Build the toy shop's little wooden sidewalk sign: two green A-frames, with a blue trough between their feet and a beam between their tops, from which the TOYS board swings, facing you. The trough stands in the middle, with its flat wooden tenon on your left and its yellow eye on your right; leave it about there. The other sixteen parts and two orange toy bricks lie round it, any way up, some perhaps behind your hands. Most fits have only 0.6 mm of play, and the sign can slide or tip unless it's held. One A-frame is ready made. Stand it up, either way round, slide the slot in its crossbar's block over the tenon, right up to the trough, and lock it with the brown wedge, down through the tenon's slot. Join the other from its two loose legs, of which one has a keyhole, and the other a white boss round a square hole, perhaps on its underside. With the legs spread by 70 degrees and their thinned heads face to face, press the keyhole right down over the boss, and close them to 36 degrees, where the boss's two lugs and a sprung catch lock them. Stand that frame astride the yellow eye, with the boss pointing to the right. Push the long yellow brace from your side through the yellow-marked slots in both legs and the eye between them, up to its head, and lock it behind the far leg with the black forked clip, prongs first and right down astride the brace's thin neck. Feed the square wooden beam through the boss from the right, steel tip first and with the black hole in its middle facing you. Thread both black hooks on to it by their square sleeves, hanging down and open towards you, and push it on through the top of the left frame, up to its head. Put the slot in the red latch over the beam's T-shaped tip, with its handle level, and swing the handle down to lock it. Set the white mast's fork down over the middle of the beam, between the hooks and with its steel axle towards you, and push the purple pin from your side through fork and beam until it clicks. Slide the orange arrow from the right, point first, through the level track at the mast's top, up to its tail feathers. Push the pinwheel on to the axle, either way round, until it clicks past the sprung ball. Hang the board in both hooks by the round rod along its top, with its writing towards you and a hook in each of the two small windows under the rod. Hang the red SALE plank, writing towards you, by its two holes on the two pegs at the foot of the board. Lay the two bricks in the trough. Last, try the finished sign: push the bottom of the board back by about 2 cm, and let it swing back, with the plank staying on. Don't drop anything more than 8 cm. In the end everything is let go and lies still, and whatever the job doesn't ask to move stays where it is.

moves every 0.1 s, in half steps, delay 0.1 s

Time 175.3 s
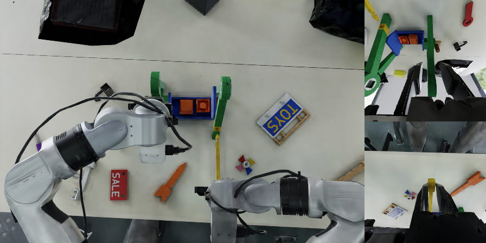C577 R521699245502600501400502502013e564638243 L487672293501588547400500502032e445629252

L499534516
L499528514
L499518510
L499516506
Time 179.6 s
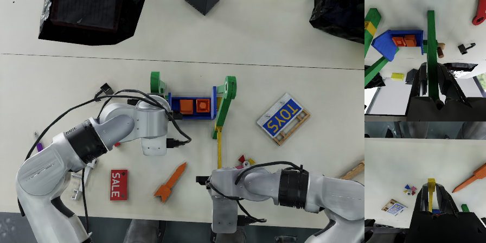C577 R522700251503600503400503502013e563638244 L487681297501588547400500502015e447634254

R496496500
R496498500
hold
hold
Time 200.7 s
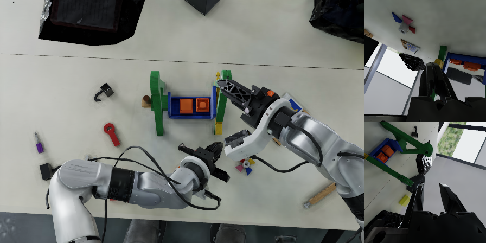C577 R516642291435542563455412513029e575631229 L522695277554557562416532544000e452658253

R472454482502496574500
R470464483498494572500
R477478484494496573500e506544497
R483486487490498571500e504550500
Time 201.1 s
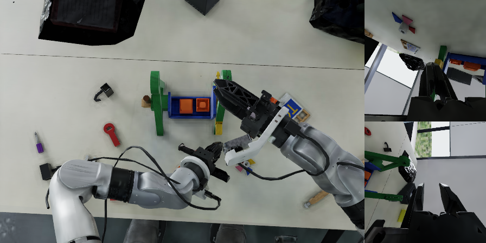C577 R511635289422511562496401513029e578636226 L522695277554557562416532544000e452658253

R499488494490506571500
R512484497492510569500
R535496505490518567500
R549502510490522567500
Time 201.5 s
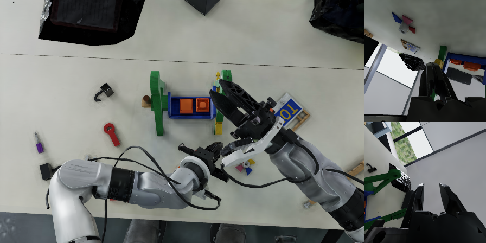C577 R512635289427484566538410519029e578644225 L522695277554557562416532544000e452658253

R567508514491530563500
R580510517491536561500
R596514514493542555500
R604520513493546553500e502538472
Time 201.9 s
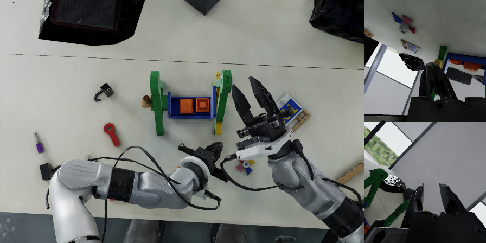C577 R524637292452465581572432513029e579650222 L522695277554557562416532544000e452658253

R615530506494550547500e503536468
R621528501496552545500
R628530491496556541500
R631536484495558539500
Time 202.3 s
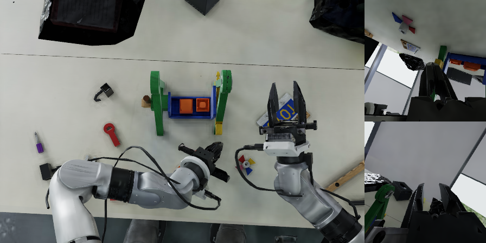C577 R544643294490462592589455491029e580656216 L522695277554557562416532544000e452658253

R630544473493560537500
R629546465495560535500
R624552453495560533500e497526466
R622552445495562531500e495530466
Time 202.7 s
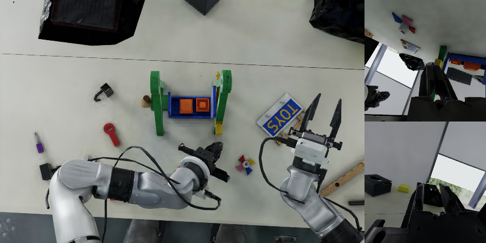C577 R568652291532469590587473459029e580658211 L522695277554557562416532544000e452658253

R613552436493562531500
R608550430492562529500
R594560424491562531500
R585566418491562531500e483538471
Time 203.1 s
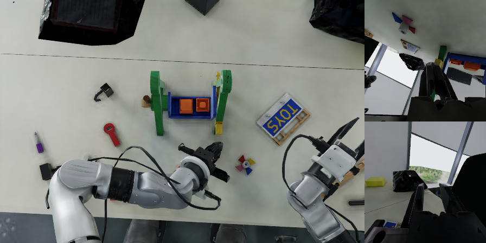C577 R588662280568483571570485430029e579663206 L522695277554557562416532544000e452658253

R569572416489560533500e475546472
R559574413489558535500
R539572414487556535500
R523580414485554539500
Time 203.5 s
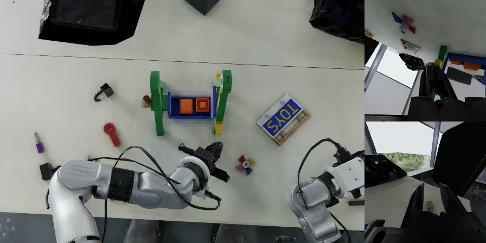C577 R601675266591505542542492410029e574671202 L522695277554557562416532544000e452658253

R501584420484550544500
R487578425482546542500
R472564436479538538500
R463558445477530534500
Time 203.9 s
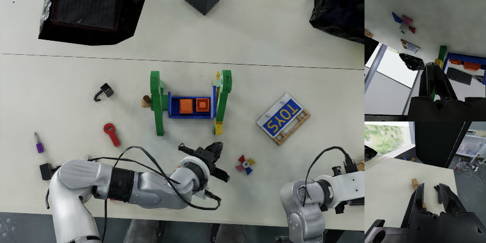C577 R600692254592537511515492401029e558684202 L522695277554557562416532544000e452658253

R472536460482518522500
R484520473487510511500
R493502489494504503500e477504508
R494496499e482502506
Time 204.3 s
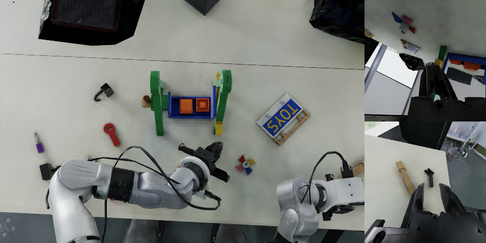C577 R596700247585552495504484401029e545689206 L522695277554557562416532544000e452658253

R496492502
R496492504501496494500
R494492505502494496500
R494492505502494496500
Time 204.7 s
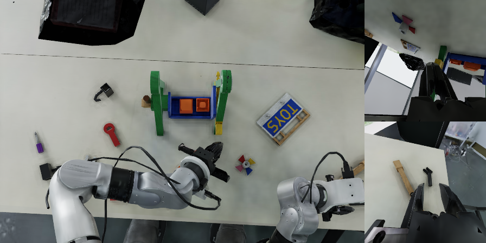C577 R596700246585552493502484401029e543690207 L522695277554557562416532544000e452658253

R494494505
R496498504
hold
hold
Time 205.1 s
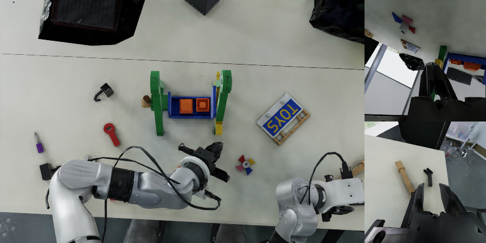C577 R596700247586551495504484401029e544690207 L522695277554557562416532544000e452658253

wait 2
R510510499500498502500
R520522498501494506500
R524532498499494506500
R522532496499496506500e488502501
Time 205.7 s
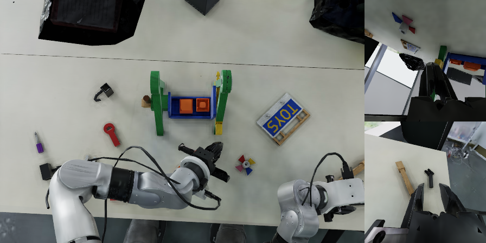C577 R597701247586551498507484402029e544690206 L522695277554557562416532544000e452658253

R518528496e482502506
R513516491
R513510493
R510514495
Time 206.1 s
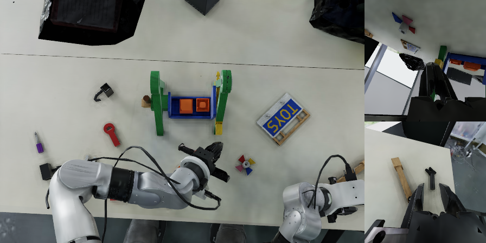C577 R600705247585553500509485402029e543690206 L522695277554557562416532544000e452658253

R510516495
R512516495e492500505
R512516495e492500505
R510512495
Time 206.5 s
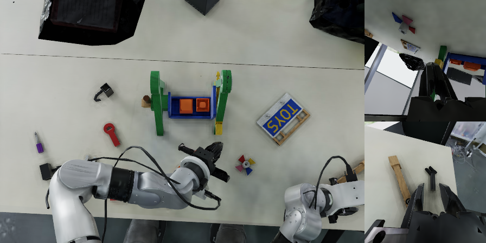C577 R601707247585553500509485402029e543690206 L522695277554557562416532544000e452658253

R508506497
R504502498
hold
hold
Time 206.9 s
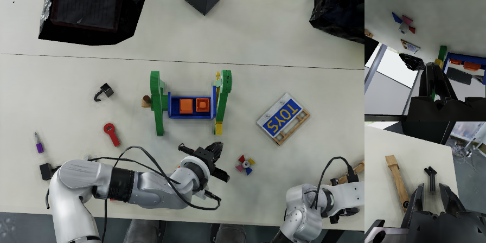C577 R603708246585553499509484402029e542690206 L522695277554557562416532544000e452658253

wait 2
R500502500500500502471
R498502500500500502471
R498502502500500500484
R498500502500500500489
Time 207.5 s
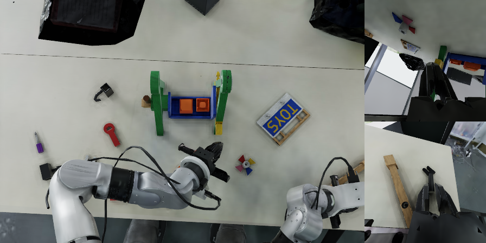C577 R603708246584554499509484402011e542690206 L522695277554557562416532544000e452658253

R498502502500500500490
R500500500500500500490
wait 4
R490474501 L484472521510502517500
R482448504 L468446543517504537500
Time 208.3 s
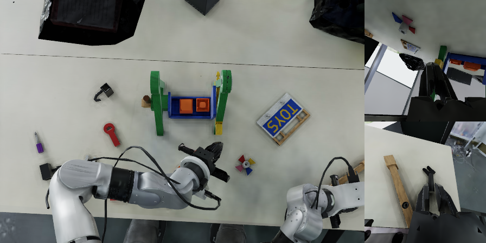C577 R603708246584554498508484402011e542690207 L522695278554557562416531545000e452656253

R490426525503494490490 L447426561521502552500
R502422544504488478490 L437430564517498561500
R514414569505478461490e517492531 L432428576509492557500
R518402589506472451490e525488532 L433424588503488552500
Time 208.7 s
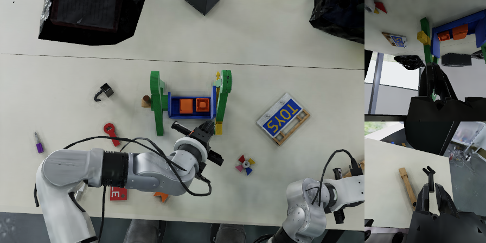C577 R602697251588547503511485402011e544689210 L515681288538560570413498550000e452641256

R515390597505470443490 L442416591495486533500
R507386600507468441490 L454410588492488519500
R491390603509464441490 L447408579478484506500
R483392604509462441490 L434404572468480503500
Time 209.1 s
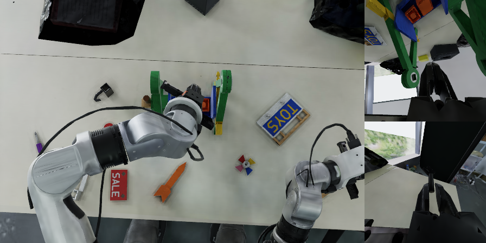C577 R603678268596516522525483405011e550686216 L506666304522566572413480545000e456626255

R471396601509460443490 L446440543472482498500
R465400599509460445490 L466476519482488498500
R454408598507458447490 L482498506494494497500
R448414597505456447490 L492498505
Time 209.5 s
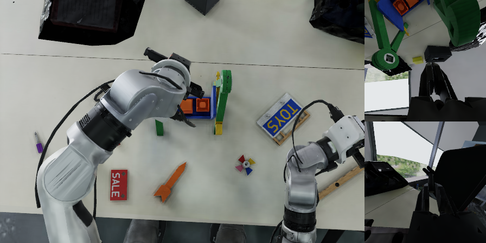C577 R597661286587484546541476412011e557682220 L500656311516575564410484541000e462619253

R442426589501454448490 L494496505
R439434584499456448490 L494496505
R438448576495458446490 L496496504
R438458568493462444490 L496496504
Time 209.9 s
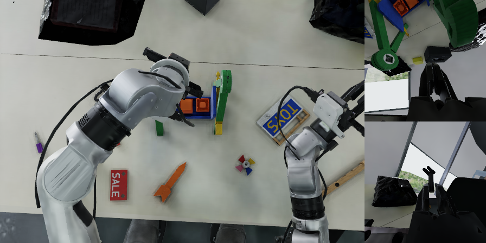C577 R586650302563461568555460426011e563676224 L499657311516575564410485541000e462619253

R439474558491466441490 L498496502
R438482552489468441490
R439494541487472439490
R441502537485474439490
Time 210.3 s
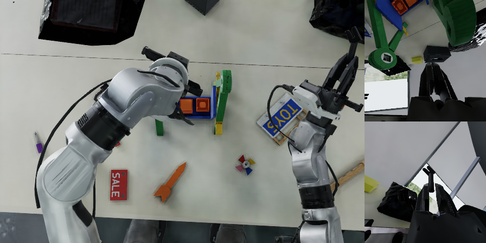C577 R574648312530451582551436442011e566671227 L499656311516575564410485540000e462619253

R442514531483476439490
R446520529483476439490
R450530522481476439490
R452536520481478441490
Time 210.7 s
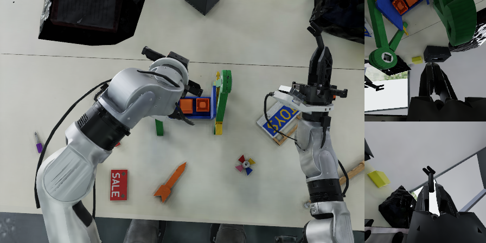C577 R563654317498456590531414459011e568667229 L499656311516575564410485540000e462619253

R455544516479478442490
R459546516477476444490
R465550511475476444490
R467554509473476446490
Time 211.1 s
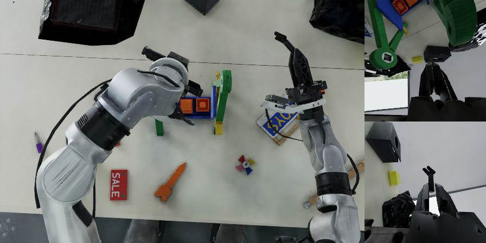C577 R553664319469475592503403475011e568662233 L499656311516575564410485540000e462619253

R466554505473476446490
R468550505471476446490
R466544503469476448490
R466540503469476448490
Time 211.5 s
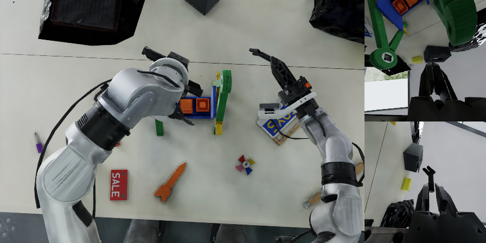C577 R545675319450506586473404491011e567657237 L499656311516575564410485540000e462619253

R460532500468474451490
R459524496468476451490
R461510491469478448490
R459498490471476448490
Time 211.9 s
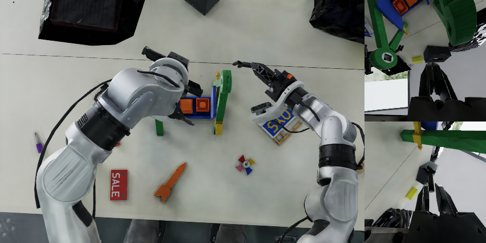C577 R537682317443539572444417501011e562650244 L499656311516575564410485540000e462619253

R461494489478480454490
R467500489480486460490
R476508496490496477490
R464512505497498492490
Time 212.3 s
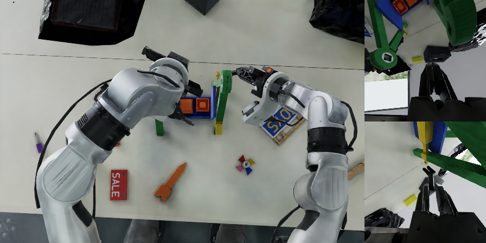C577 R531684314449565557423437503011e555643248 L499656311516575564410485540000e462619253

R477504510
R477492512507502505490
R487486509505502506490
R493486509503502506490
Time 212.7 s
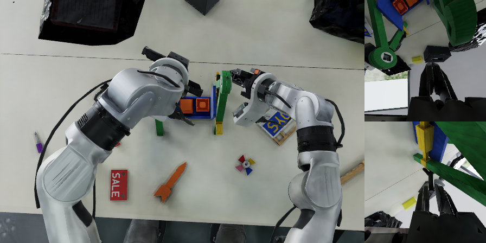C577 R527687315451567556421439503011e554645249 L499656311516575564410485540000e462619253

R497486506503504506490
R498486504
R499484506
R499484506
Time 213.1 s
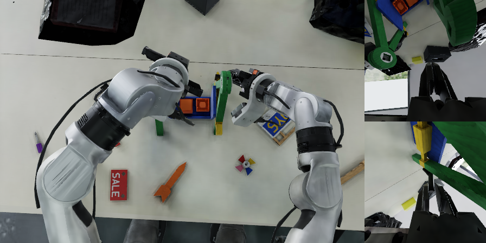C577 R526687315450566556421439503011e554645249 L499656311516575564410485540000e462619253

R499486506
R499486506
R501488506
R498490504
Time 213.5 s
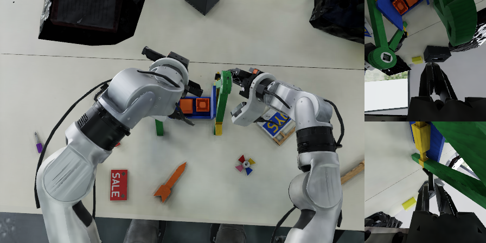C577 R526687315451566557422438503011e554645249 L499656311516575564410485540000e462619253

R498494502
R500496502
hold
hold
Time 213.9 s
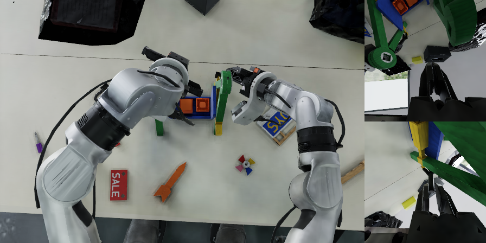C577 R526686315450565557422437503011e554644249 L499656311516575564410485540000e462619253

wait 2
R500502502498496498490
R500502504494492499490
R510510499495498494490
R520516496494502497490
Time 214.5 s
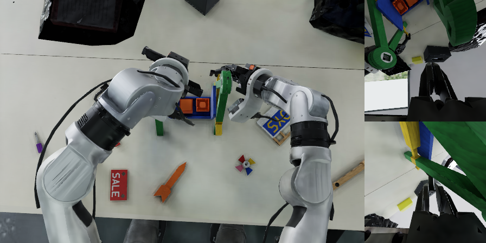C577 R524684316447564555423437500011e549643251 L499656311516575564410485540000e462619253

R518510496
R506508497
R504508498
R500504498
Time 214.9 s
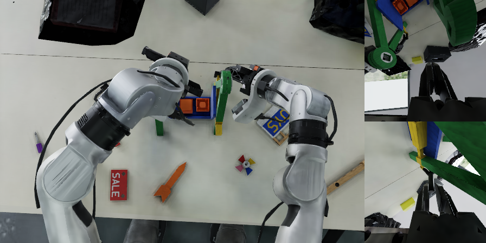C577 R526686316448566555422437502011e546642251 L499656311516575564410485540000e462619253

hold
hold
hold
hold
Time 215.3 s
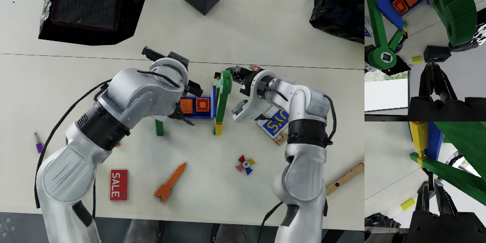C577 R526686315449566555422437502011e546642251 L499656311516575564410485540000e462619253

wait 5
R500492502
R500484502
R500480500
R502482500
R502488500
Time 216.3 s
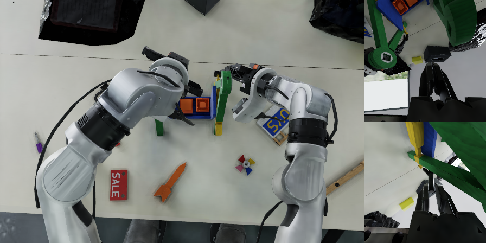C577 R526683316448566555422438501011e546641252 L499656311516575564410485540000e462619253

R502494502
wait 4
R502502502
R502506504
R502510502502500500490
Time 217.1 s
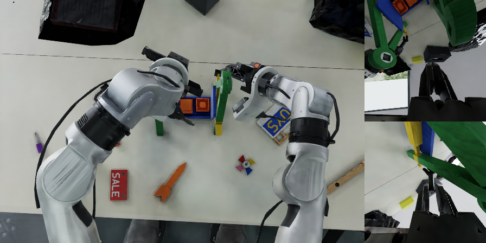C577 R526682316449566555422438502011e546640252 L499656311516575564410485540000e462619253

R502510502
R500508500
R502506500
R502506498
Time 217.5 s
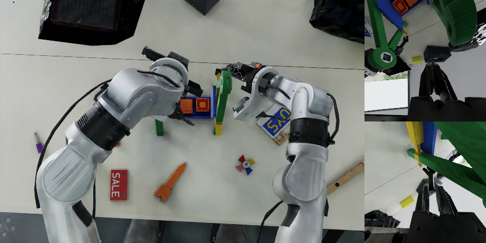C577 R526683316449565556422437502011e546641252 L499656311516575564410485540000e462619253

R502506498
R502506498
R500504498
R500504498
hold
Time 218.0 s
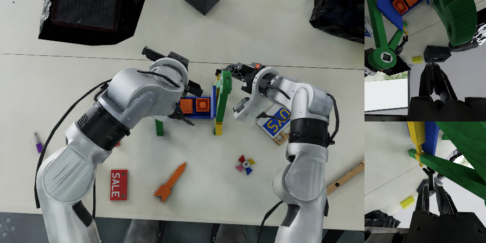C577 R527683316449566556422438502011e546641252 L499656311516575564410485540000e462619253

hold
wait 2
R500502500504498500490
R500502498510498499490
R500502498514496501490
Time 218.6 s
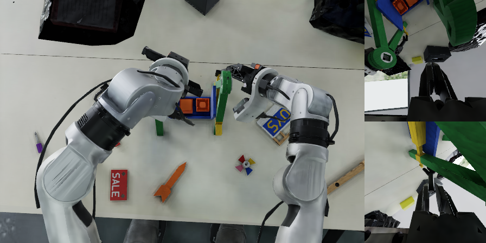C577 R527685316450566556421439501011e547642251 L499656311516575564410485540000e462619253

R488488499518494504490
R470482503513492507490
R488486505508498505490
R492490505
